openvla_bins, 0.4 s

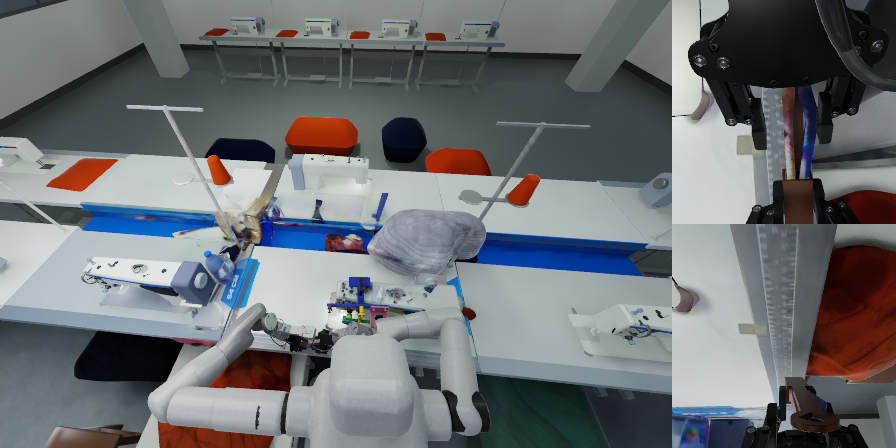R -78 491 1042, -63 44 64, -10 77 -63, 36. L -136 508 1070, 50 61 62, -14 76 -64, 23. Camera 1210, -1 -64 -77

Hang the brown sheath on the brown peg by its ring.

149 114 106 128 128 128 132 128 128 128 128 128 128 41
